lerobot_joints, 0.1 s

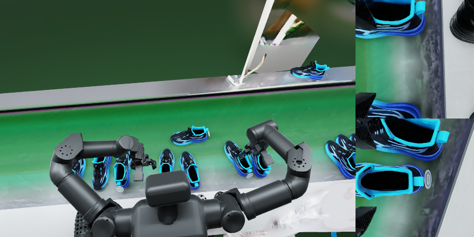R joints 46 -107 -31 -97 83 -68 -2, 341 -468 170, 0 0 -100, -31 95 0, 89. L joints 62 140 43 -122 -12 -16 -53, 318 148 175, -3 1 -100, 4 100 1, 98. Camera -88 -48 1419, 51 -2 -86, -8 -100 -3
{"right_j1.pos": 46.1, "right_j2.pos": -106.9, "right_j3.pos": -30.5, "right_j4.pos": -96.9, "right_j5.pos": 83.4, "right_j6.pos": -67.8, "right_j7.pos": -2.3, "right_grip.pos": 83, "left_j1.pos": 61.8, "left_j2.pos": 139.5, "left_j3.pos": 42.7, "left_j4.pos": -122.0, "left_j5.pos": -11.6, "left_j6.pos": -15.7, "left_j7.pos": -53.3, "left_grip.pos": 90}

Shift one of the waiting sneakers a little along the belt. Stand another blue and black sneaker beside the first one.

{"right_j1.pos": 46.1, "right_j2.pos": -106.9, "right_j3.pos": -30.5, "right_j4.pos": -96.9, "right_j5.pos": 83.4, "right_j6.pos": -67.8, "right_j7.pos": -2.3, "right_grip.pos": 84, "left_j1.pos": 66.2, "left_j2.pos": 149.9, "left_j3.pos": 48.7, "left_j4.pos": -121.7, "left_j5.pos": -7.2, "left_j6.pos": -6.9, "left_j7.pos": -54.8, "left_grip.pos": 91}
